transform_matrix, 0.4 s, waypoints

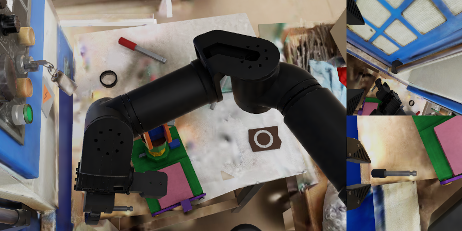R 419 46 66, 19 19 -96, -70 72 0, 39. L 265 234 528, 54 -9 -84, -16 -99 0, 108. Camera 169 35 1039, 26 -26 -93, -71 -71 0
right matrix: -0.690 -0.697 0.195 0.419 -0.670 0.717 0.194 0.046 -0.275 0.004 -0.962 0.066; gripper: 0.039
left matrix: 0.829 -0.161 0.536 0.265 -0.134 -0.987 -0.090 0.234 0.543 0.003 -0.840 0.528; gripper: 0.108

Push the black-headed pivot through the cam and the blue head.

right matrix: -0.690 -0.699 0.188 0.426 -0.676 0.715 0.178 0.052 -0.259 -0.004 -0.966 0.017; gripper: 0.033
